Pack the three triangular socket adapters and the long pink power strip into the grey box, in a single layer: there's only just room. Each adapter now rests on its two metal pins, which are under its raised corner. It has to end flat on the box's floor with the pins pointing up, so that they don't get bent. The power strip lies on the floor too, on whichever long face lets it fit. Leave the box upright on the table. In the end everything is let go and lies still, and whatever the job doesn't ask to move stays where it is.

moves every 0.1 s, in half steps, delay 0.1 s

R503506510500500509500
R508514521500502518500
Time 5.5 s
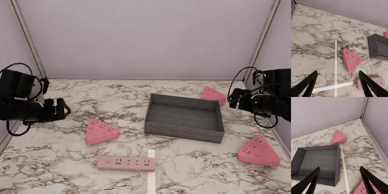C539 R591614382495561579597523488095 L427617368524572565596473495094

R516532546501504538500
R523542569503508556500
R525550592506508575500
R520548606509508587500
R516538615515506595500
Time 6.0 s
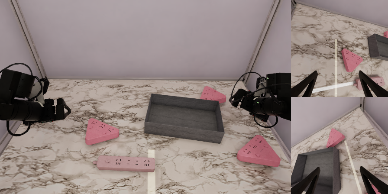C539 R598628392484564575585548477095 L427617368524572565596473495094

R514524620521506597500
R507502624526506590500
R505482629531506581500
R494464612530502561500
R492458593528500544500
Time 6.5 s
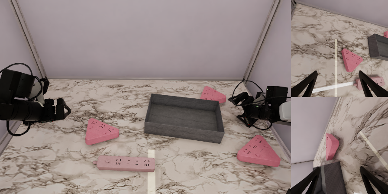C539 R602644410463550578547583470095 L427617368524572565596473495094

R491450564524498526500
R495450545520498515500
R497456530517498507500
R498464523513496505500
R496470520512496503500
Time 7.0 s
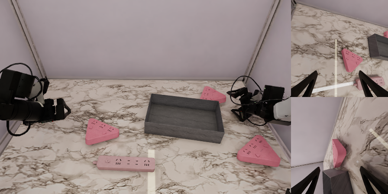C539 R601641416459541581538589474095 L427617368524572565596473495094

R498472519512496503500
R498474519512498501500
R499478516510498502500
R499484512507498501500
R500492504
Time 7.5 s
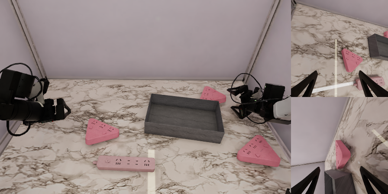C539 R601638419458537583537590479095 L427617368524572565596473495094

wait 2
R501504497
R501504497
R501504497
R501504497
R501504497
R501504497
R501504497
R501504497
R501512502500500500500
R500520504504498503500
R500528509
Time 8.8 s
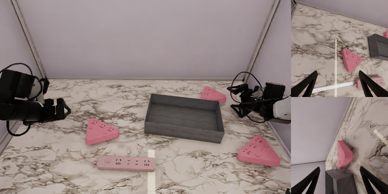C539 R601638419457536583537591480095 L427617368524572565596473495094

R498526510505498502500
R497516512505498502500
R496506515507498501500
R494502519507498501500
R490504520
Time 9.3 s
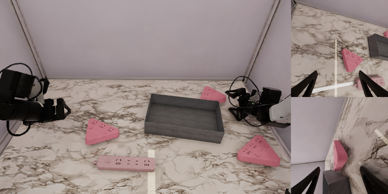C539 R600643421456534583536592482095 L427617368524572565596473495094

R485506528
R482510531
R482512527
R480512523
R485514519
